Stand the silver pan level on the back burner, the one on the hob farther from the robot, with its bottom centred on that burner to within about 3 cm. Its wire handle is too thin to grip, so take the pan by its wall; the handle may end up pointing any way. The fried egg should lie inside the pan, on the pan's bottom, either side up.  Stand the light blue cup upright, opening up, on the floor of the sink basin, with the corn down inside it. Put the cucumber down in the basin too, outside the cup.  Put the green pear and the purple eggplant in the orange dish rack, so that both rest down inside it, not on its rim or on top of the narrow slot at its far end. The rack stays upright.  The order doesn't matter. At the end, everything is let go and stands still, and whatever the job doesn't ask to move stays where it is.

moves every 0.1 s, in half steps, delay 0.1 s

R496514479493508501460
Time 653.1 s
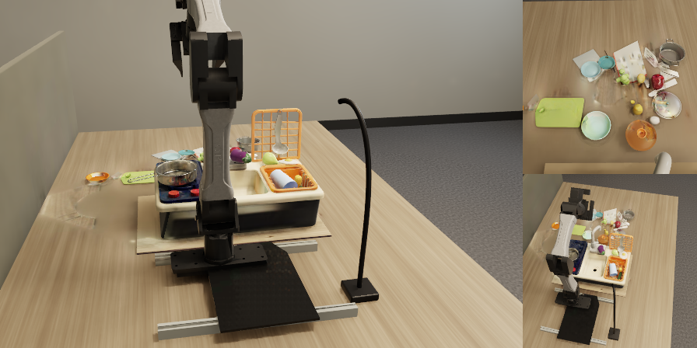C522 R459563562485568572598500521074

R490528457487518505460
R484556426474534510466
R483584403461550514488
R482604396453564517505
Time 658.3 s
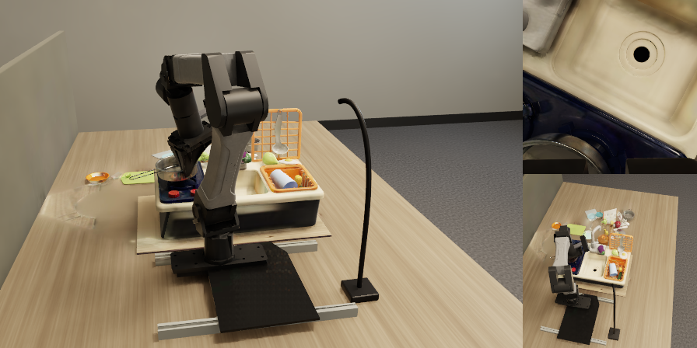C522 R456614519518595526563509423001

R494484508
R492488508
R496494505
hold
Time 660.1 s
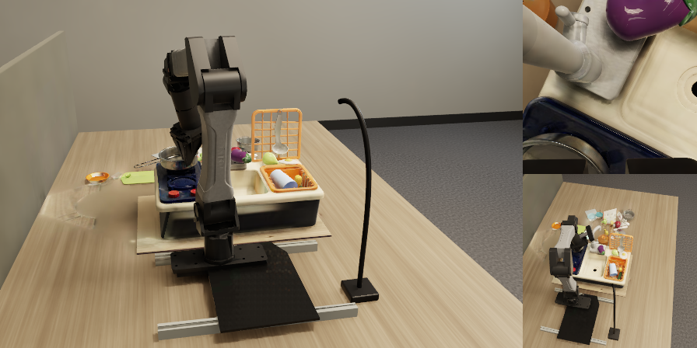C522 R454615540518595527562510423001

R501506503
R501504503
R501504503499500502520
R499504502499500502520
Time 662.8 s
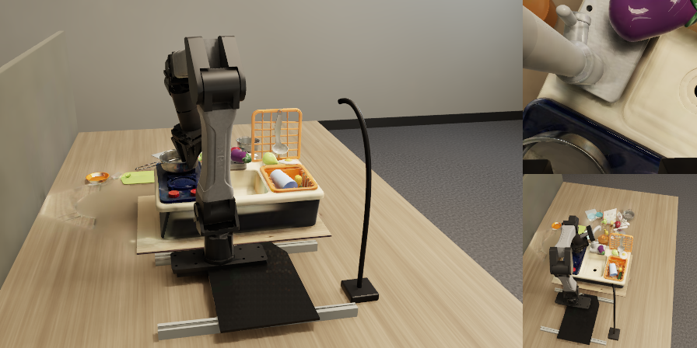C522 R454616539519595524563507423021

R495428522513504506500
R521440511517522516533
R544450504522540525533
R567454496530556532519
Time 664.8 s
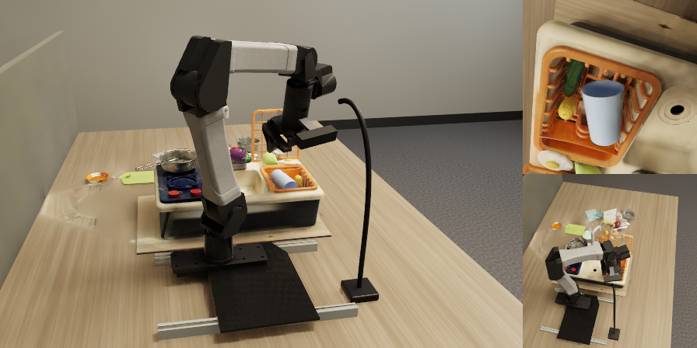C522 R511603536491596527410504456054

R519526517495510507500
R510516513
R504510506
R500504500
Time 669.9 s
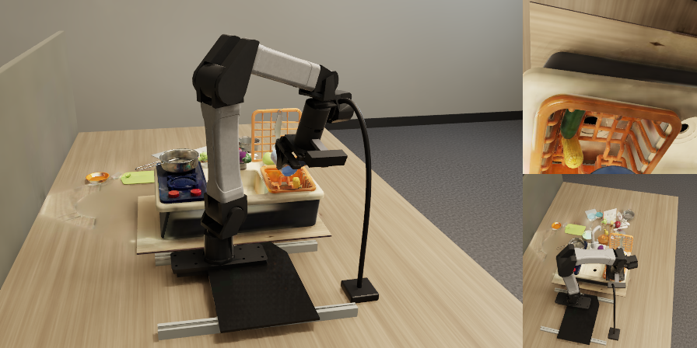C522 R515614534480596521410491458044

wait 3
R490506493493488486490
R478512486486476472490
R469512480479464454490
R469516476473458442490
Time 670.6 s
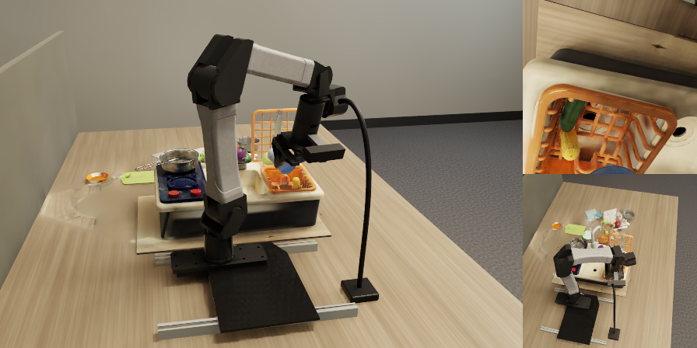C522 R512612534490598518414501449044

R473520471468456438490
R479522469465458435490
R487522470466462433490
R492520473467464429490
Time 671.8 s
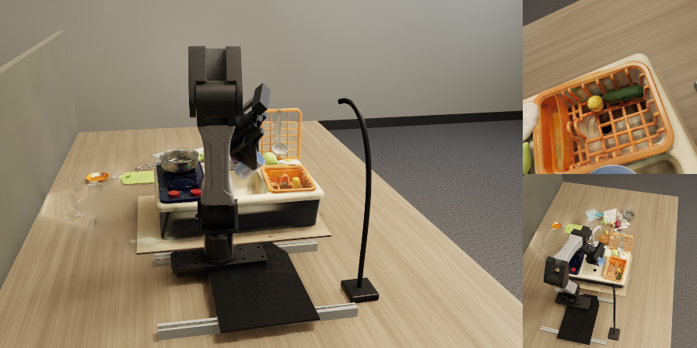C522 R496611533575565514500522402044

R505502518476458420490
R503500523480456421490
R501506522480458426490
R502512516478460430490
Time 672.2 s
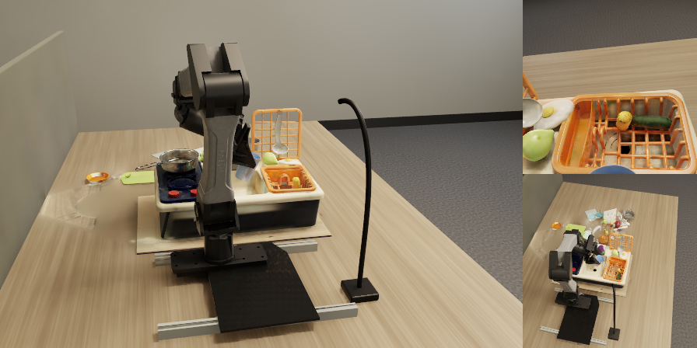C522 R494611537587541528526510404044

R507538505482474446490
R511562494484484462490
R514572487486494477490
R512572481486496483490
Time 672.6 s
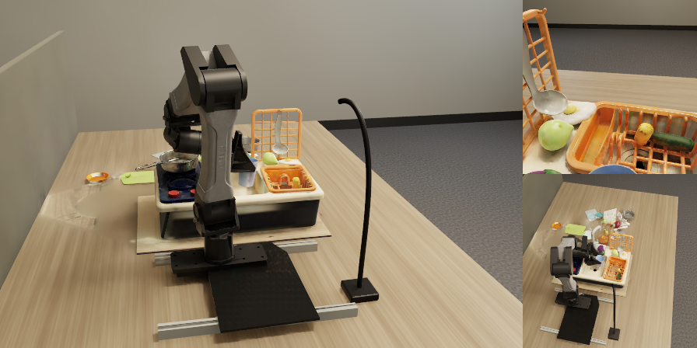C522 R493616540589523538539501408044

R507554490493498491490
R502538494499498497490
R502522494
R506518487493500495490
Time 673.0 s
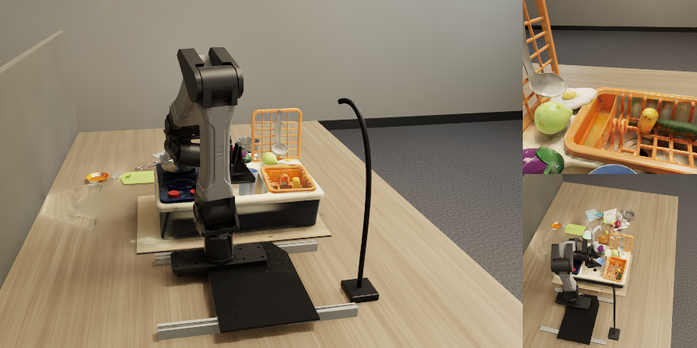C522 R493623541589522539540503408044

R507518483492500494490
R506518487493500495490
R505518489495500496514
R506518487495500496514
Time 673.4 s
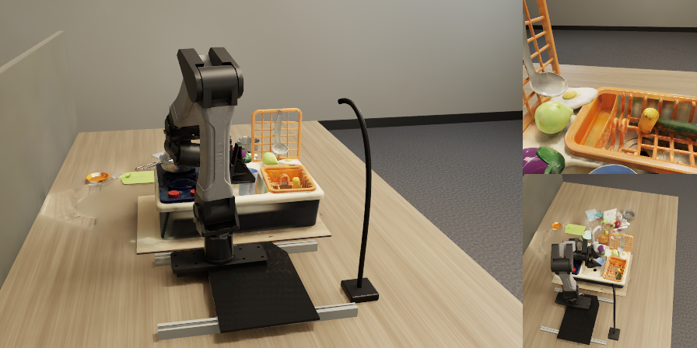C522 R493623541589522539540501408046

R506516487495500496511
R504510491
R502504496
R502504496
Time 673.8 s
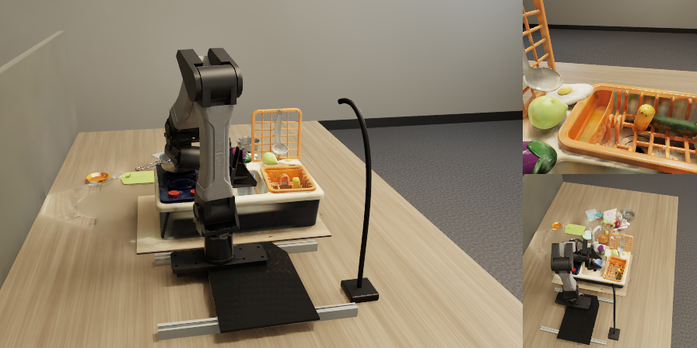C522 R494624540590522538539500408057

R502504496
R502504496
hold
hold
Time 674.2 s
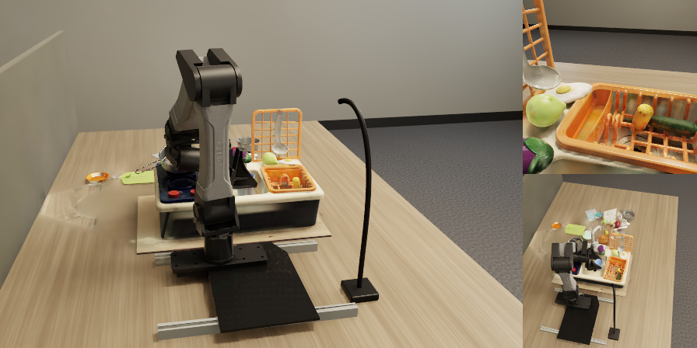C522 R494625539590521538540498408057

R498496504
R498496504
R498496504
R498496504
R498496504
R498496504
R498496504
R498496504
R498496504
R498496504
R500472511506500502500
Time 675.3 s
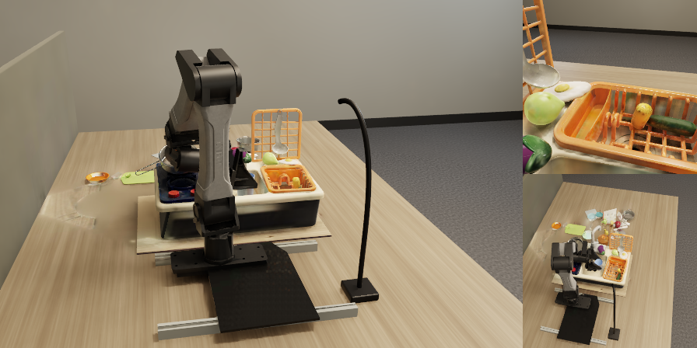C522 R494625539590521538540498408057

R499446517511502505500
R502434516509502504500
R503436512507504505500
R517452507499506523500
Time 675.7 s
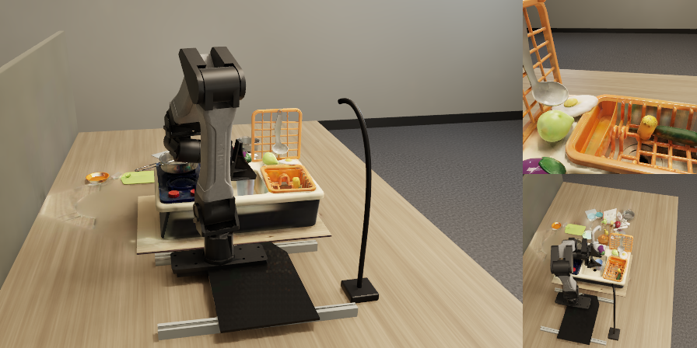C522 R493617541589521539540503408057

R526464509494508543500
R535472504482506562493
R534486497468500569493
R526506500461496579487
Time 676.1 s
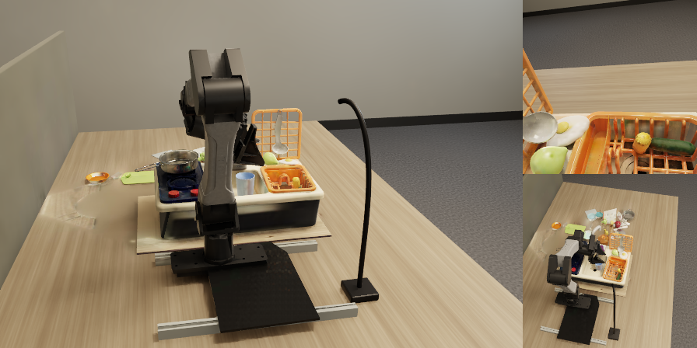C522 R502610541585543529527512404048

R517518505463494586488
R512516512470494589495
R508514517475494592500
R508514517485496581500
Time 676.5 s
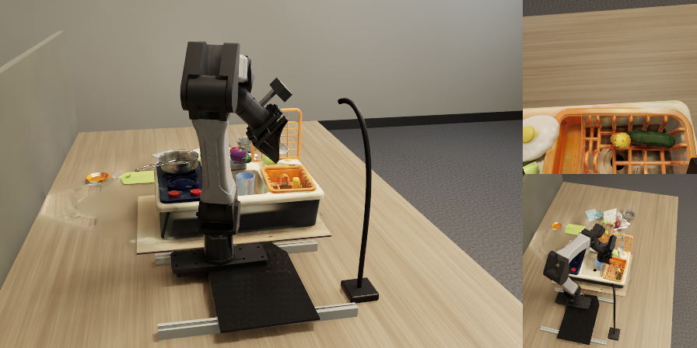C522 R510610539561578511515502401036

R511518520492496569500
R505536513492496544500
R504550506492496525500
R498538504494494513500
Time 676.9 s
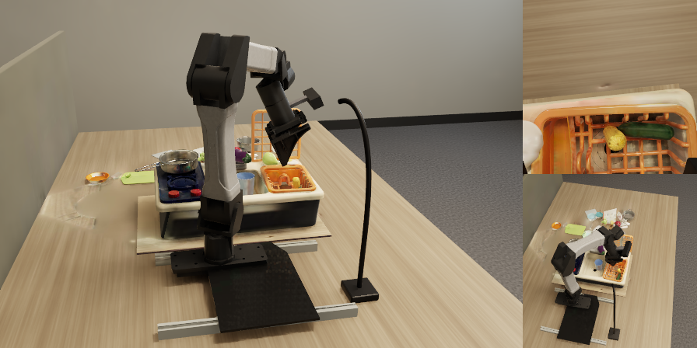C522 R513614540540591505512500401036

R497524501497496507500
R495522491495496507500
R497522492493498506500
R497522492493498506500
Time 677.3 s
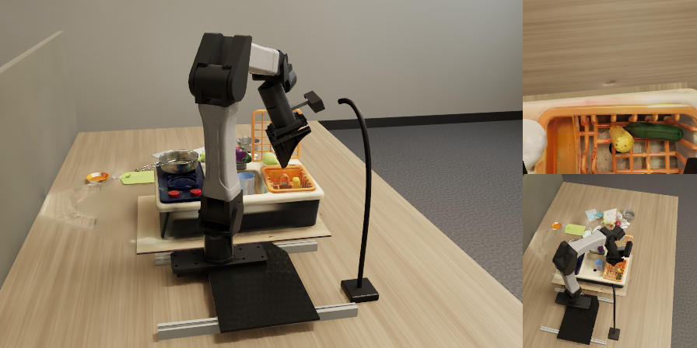C522 R513615541540592506513501401036

R497520492495498507500
R497518492495498507500
R498512495
R498506499
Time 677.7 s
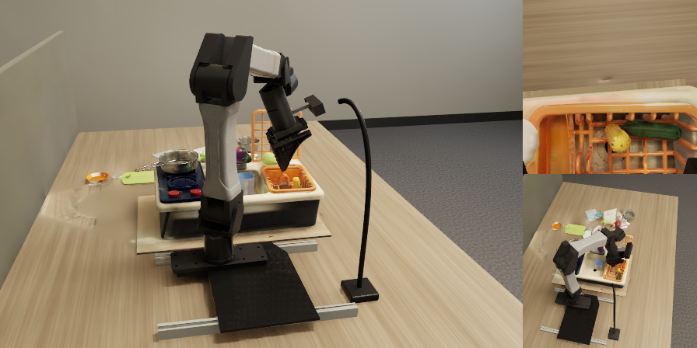C522 R513617540537593504514499401036

hold
hold
hold
R519504497501504494500
R535508495501508487500
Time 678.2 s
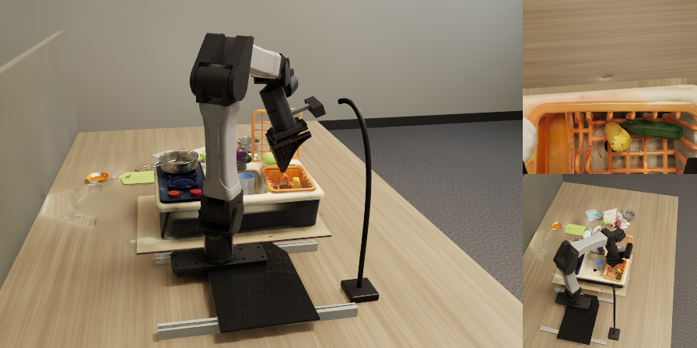C522 R513617541537593505514499401036

R549516488500512485500
R557520483497512481500
R545526482496508485500
R529530484494504489500
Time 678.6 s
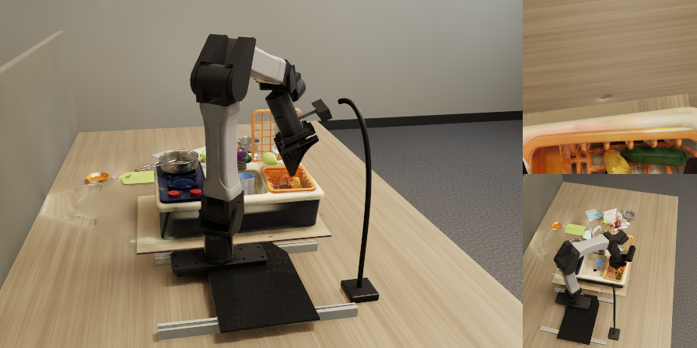C522 R521621540543590505508502400036

R515532485494502493500
R510530487495502496500
R509518489495502496500
R506506492495502496500
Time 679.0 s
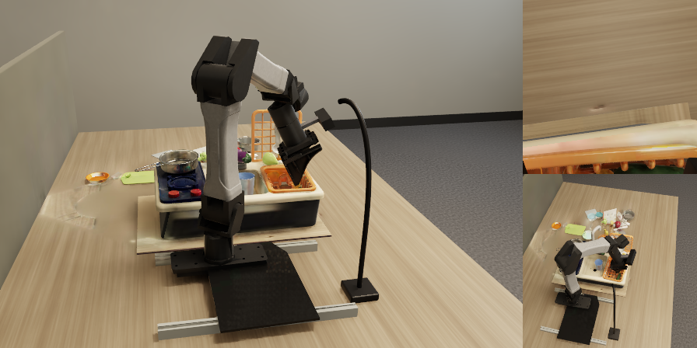C522 R522626539544590504508500400036

R507500494498502495493
R508498497498502495493
R506498496498502495487
R506496496498502495487
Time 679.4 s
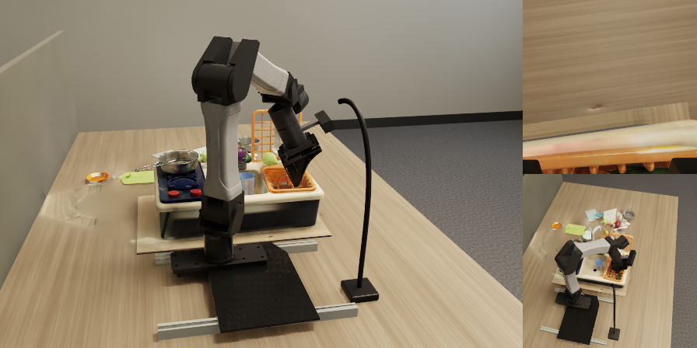C522 R522627539544590503508500400024

R506496496497500497488
R503496499499500497489
R502498501499500497490
R502498501500500500493
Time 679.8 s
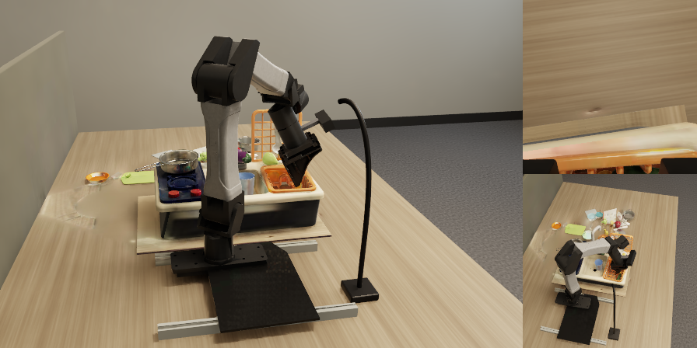C522 R523627538546589502508499400018

R500498500500500500493
hold
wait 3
R495468511503500497490
R489438521508498497490
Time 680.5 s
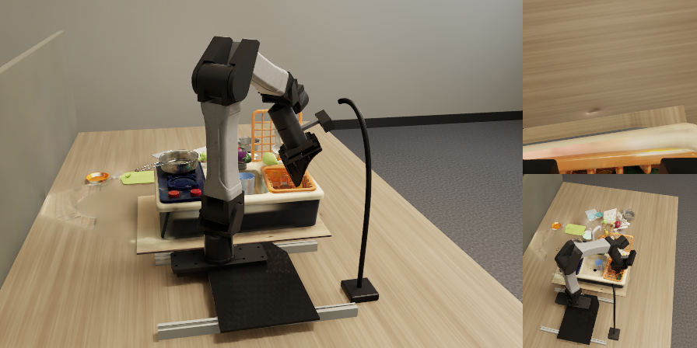C522 R522626538545589501507498400017

R492410523511500494490
R497390527519500491490
R494398524520498494490
R487412520518494499490
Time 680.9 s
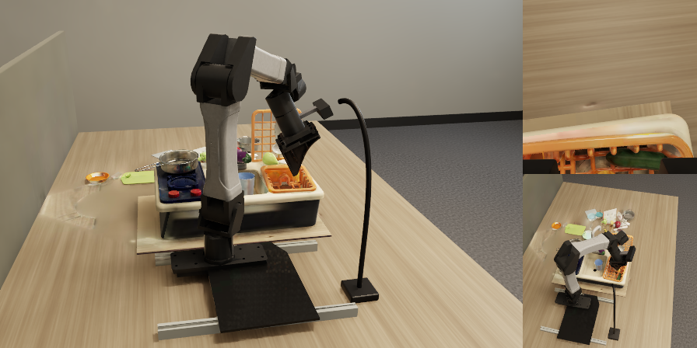C522 R521615537546589501509497400017

R453440517509476510490
R423460517501460522490
R388466517498442534490
R370464518500432539490
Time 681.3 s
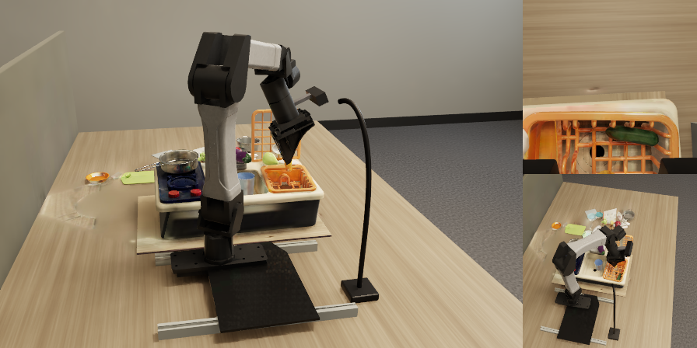C522 R514611536540592501520493402017

R371466521500430539490
R376468518501432538490
R410484518506448527490
R436502516508462517490
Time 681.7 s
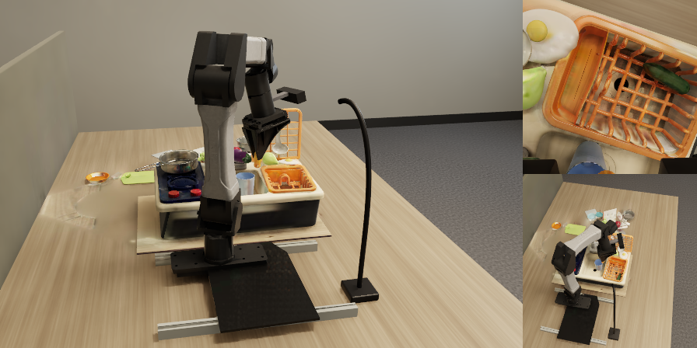C522 R494608537519598505555494417017

R462504512509478510490
R474504504505486509490
R482498501506492507490
R486496503506494507490
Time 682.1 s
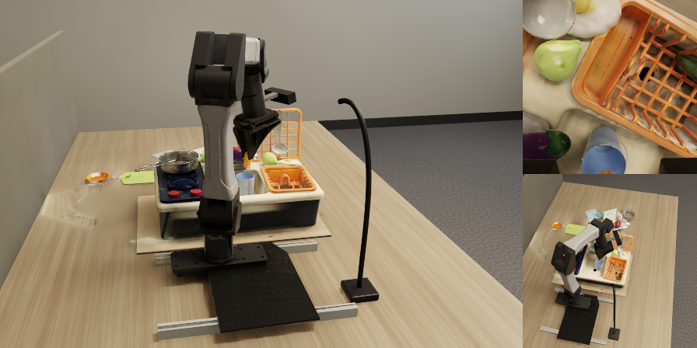C522 R491609538517598508562495421017

R486496503506496507490
R486496503506496507490
R487496501505498504490
R491496500
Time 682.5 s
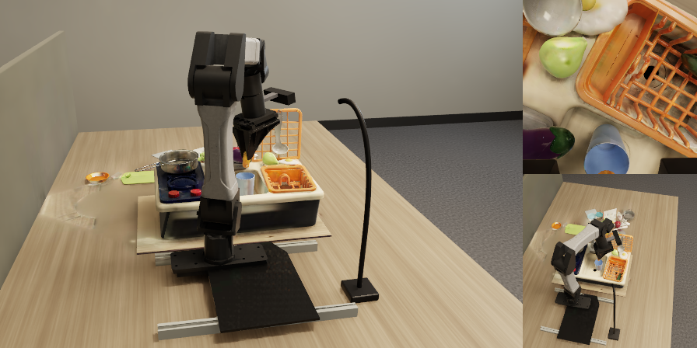C522 R490609538515598509563498422017

R496498500
hold
hold
hold
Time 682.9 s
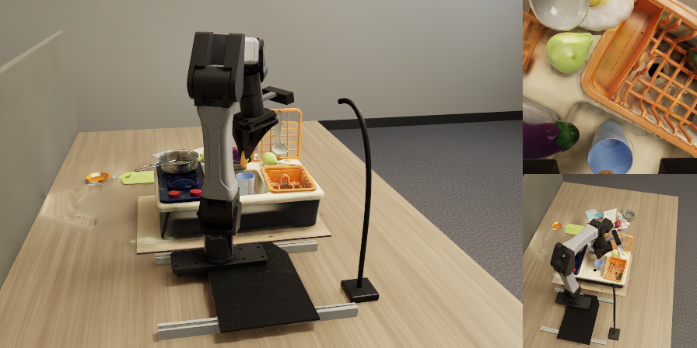C522 R489609538514598510563499423017

hold
R504518500502510496490
R510534498503520493490
R507546494501520494490
R507548494499516493490
R508544497498510495490
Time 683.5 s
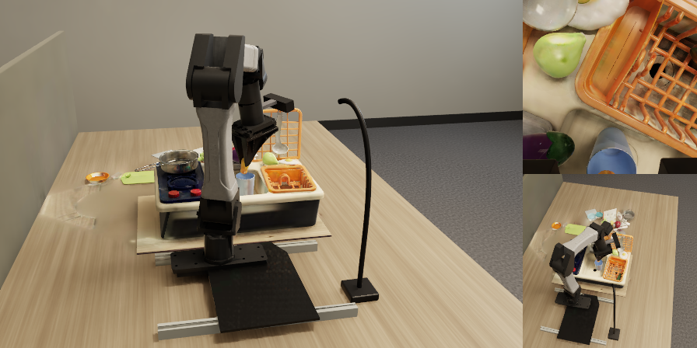C522 R489616538516598512559500419017

R506540496498508495490
R504532495499504497490
R502528494498500499490
R502516496
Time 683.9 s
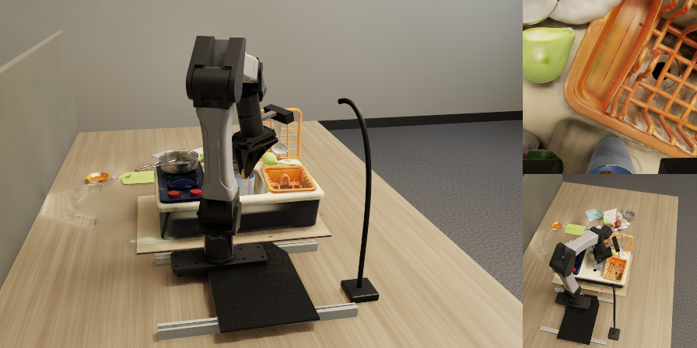C522 R489622538516598511558500418017

R503506499
hold
hold
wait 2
R503502499499500497514
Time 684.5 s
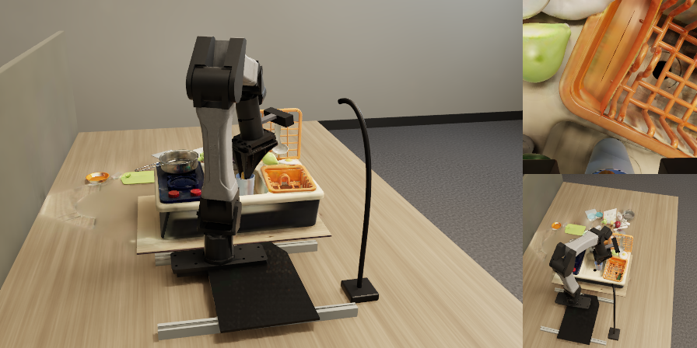C522 R489623538516598511558500418017

R503502499499500497508
R503502499499502497506
hold
hold
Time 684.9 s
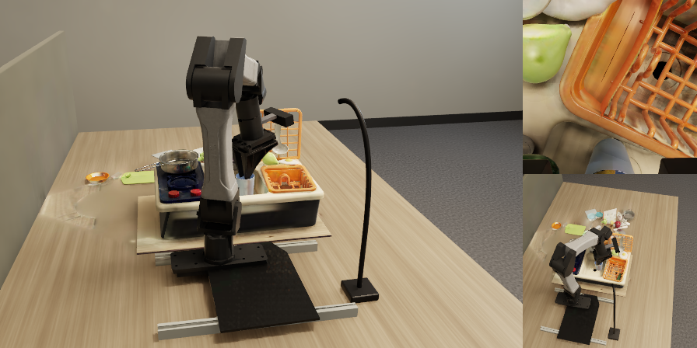C522 R489623538517598511557500418025

hold
hold
hold
R501482507
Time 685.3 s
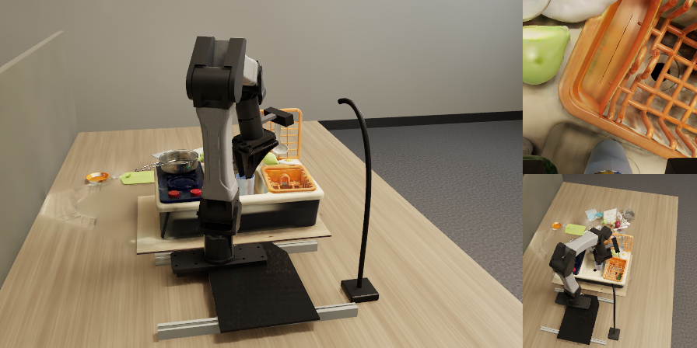C522 R490623538518598511558499418025

R501462513502500501500
R516448509508492497500
R531440514517486490500
R550450491517464481500
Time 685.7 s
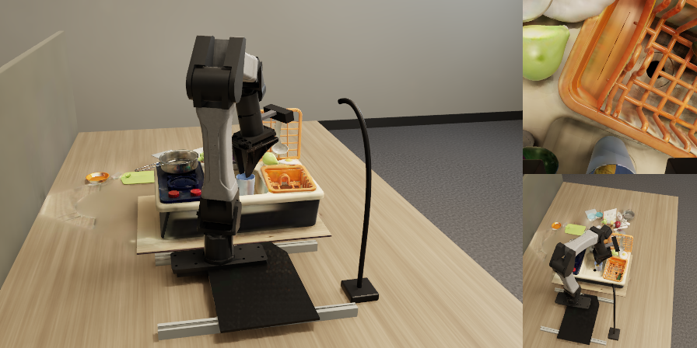C522 R490619537518598511559498420025

R566456474519446471500
R575464463516428468500
R576474446504418467500
R580472447493410471500
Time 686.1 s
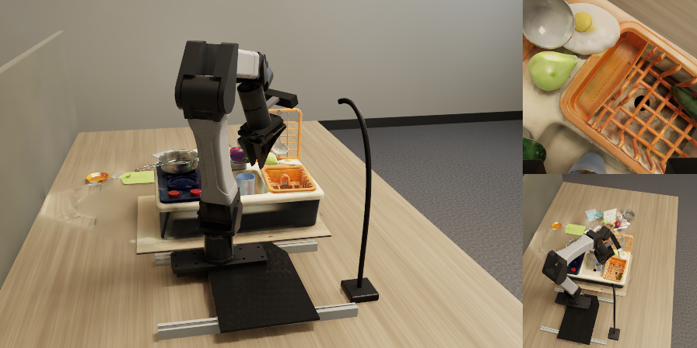C522 R501613533527592529578497437025

R577468453487404475500
R574480460474402484500
R570488465464400493500
R568492479468412497500
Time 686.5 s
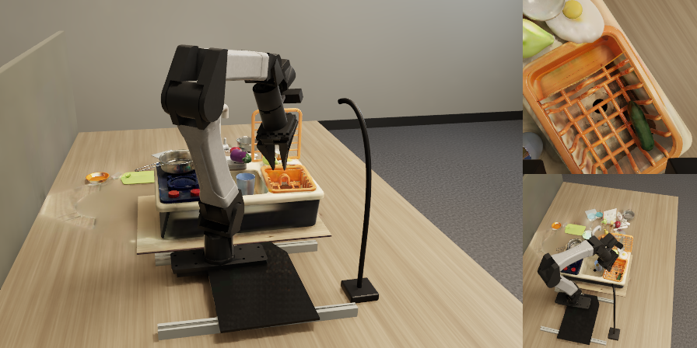C522 R511611524524593527594485469025

R565494491478426499500
R543508501491448500500
R526520509498468504500
R514516513503482503500
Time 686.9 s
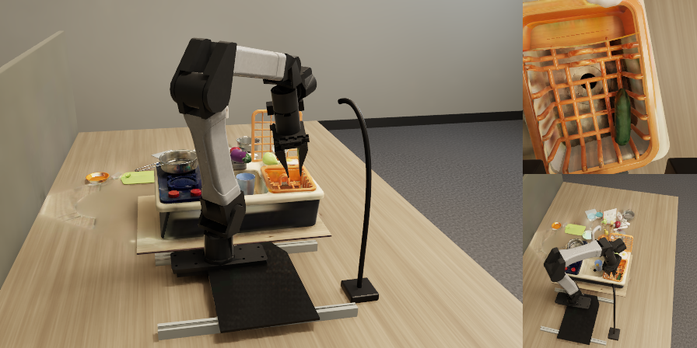C522 R520613521515597521599484503025

R505514504500490504500
R500510500499494506500
R499506502500496504500
R501506503500496504500
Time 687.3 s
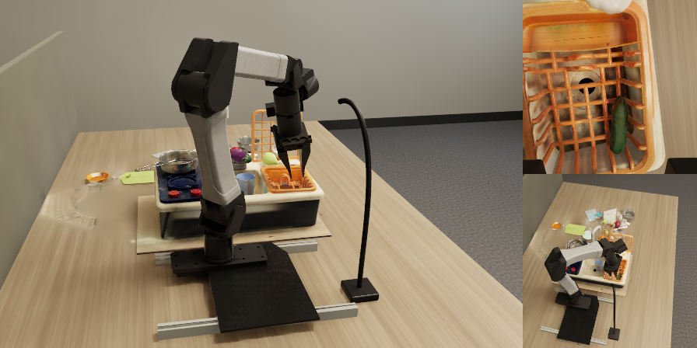C522 R521614521515597521599484506025

R501506503
R502506501
hold
hold
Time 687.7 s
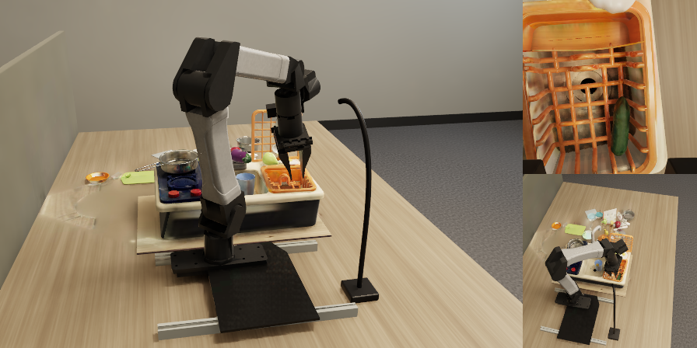C522 R521615521513597521599486507025

hold
hold
R505514513508502501500
R509528526516504503500
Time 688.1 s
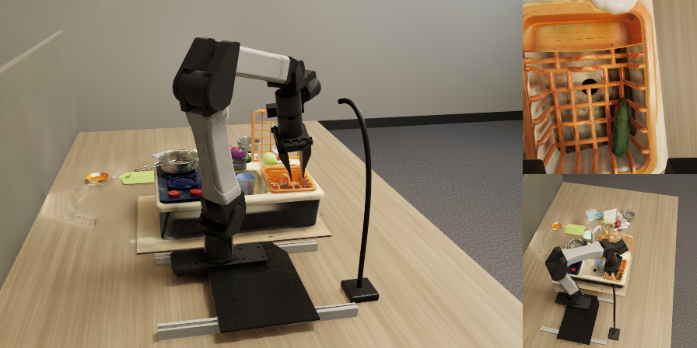C522 R521615522513596523599485507025

R505540528517504505500
R500546526517504507500
R499544517512504507500
R499542508506504507500
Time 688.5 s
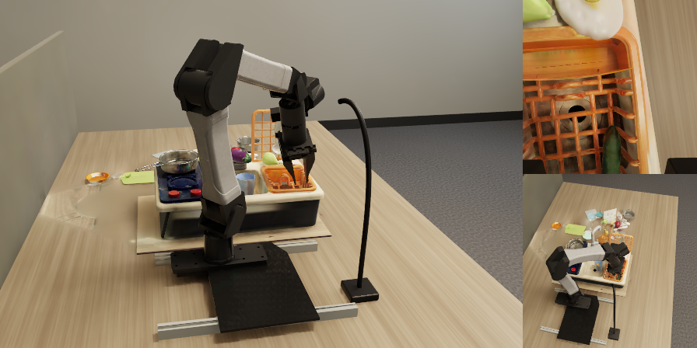C522 R524622528513593533599484505025

R499532502502502505500
R499526502
R500520500
R500520500
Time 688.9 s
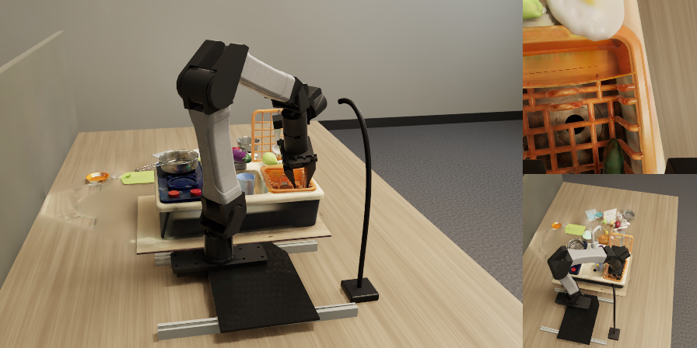C522 R524627528512593535599486504025

R501522498
R502522496
R502522496
R503520497
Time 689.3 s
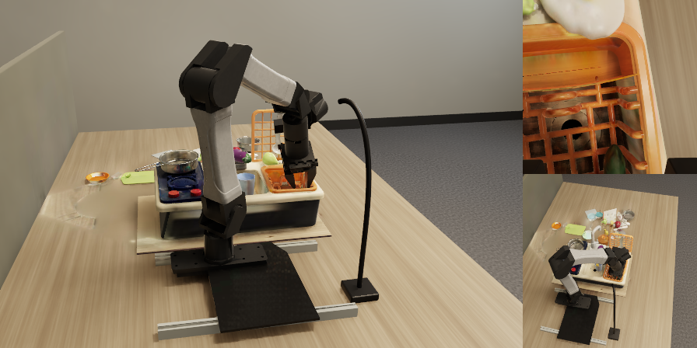C522 R525630529512593535599486504025

R502514496
R501508494
R501508494497500501492
R499508493497500501492
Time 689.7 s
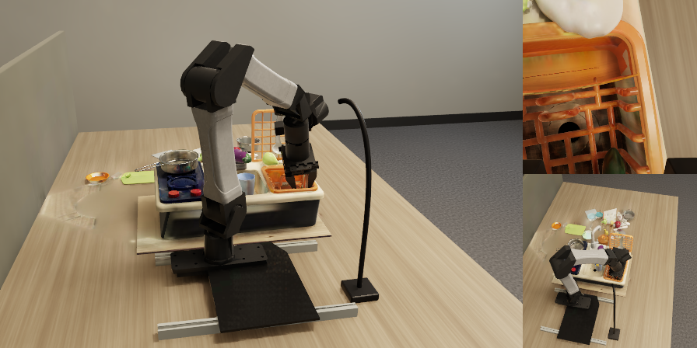C522 R525631529512593535599486504017

R498506495497500501488
R498506495497500501489
R499504497497500501491
R499504497498500499495
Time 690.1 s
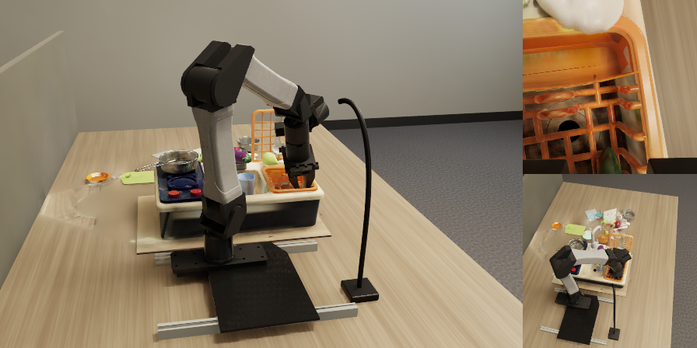C522 R525631529511593535599486504012

R499504497498500499495
R499478506498500499495
R501452518501500498490
R500426524
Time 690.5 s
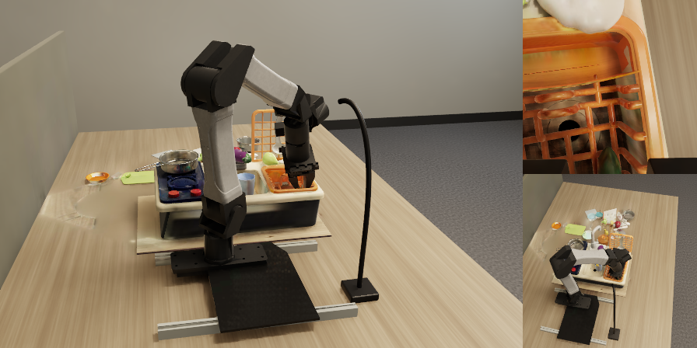C522 R524630528509594533599488504012

R502406531505502493490
R503416529508502492490
R506430522508504492490
R507448514505504493490
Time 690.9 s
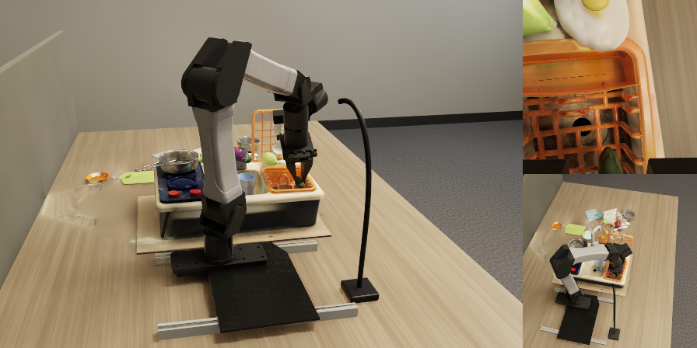C522 R523623529507595531599491506011

R508454517508504492490
R511460520508504491490
R510462517508502491490
R510462517508502491490
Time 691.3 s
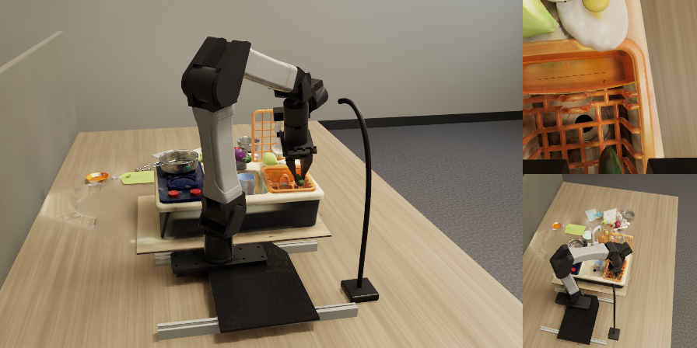C522 R523622529507595531599491505011

R510462517508502491490
R509468515508502492490
R505478509505502493490
R501488503
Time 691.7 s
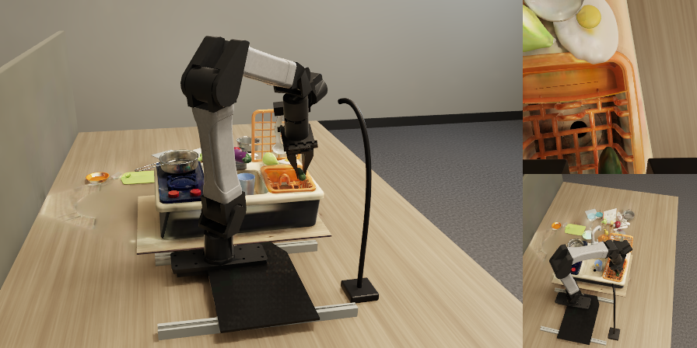C522 R524618531510594533599488504011

R500494500
hold
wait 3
R472508488501498507490
R444516474501494513490
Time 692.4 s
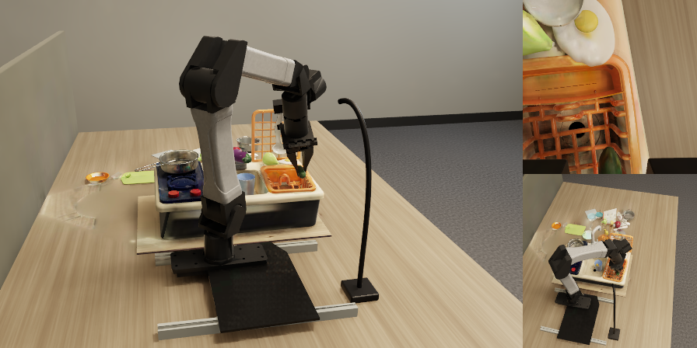C522 R524617531512593534599486504011

R401518457503490519490
R366526446503486523490
R347526451504484526490
R344526458507484529490
